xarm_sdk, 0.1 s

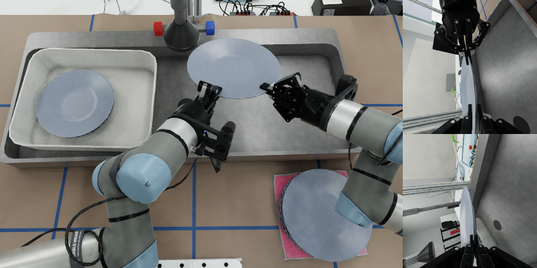R 522 -186 245, 63 66 -42, -43 -15 -89, 4. L 506 -62 253, 77 -45 -45, -46 11 -88, 12. Camera 193 -13 801, 35 -2 -94, -2 -100 2
right.set_servo_cartesian([521.9, -186.2, 244.7, -115.1, 10.8, -48.6])
right.set_gripper_position(38)
left.set_servo_cartesian([505.8, -62.3, 252.7, -117.2, -7.1, -116.5])
left.set_gripper_position(120)

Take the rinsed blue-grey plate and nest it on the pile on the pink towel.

right.set_servo_cartesian([516.7, -191.6, 243.9, -115.0, 10.7, -47.7])
right.set_gripper_position(1)
left.set_servo_cartesian([487.1, -44.1, 260.8, -117.8, -6.9, -115.4])
left.set_gripper_position(178)
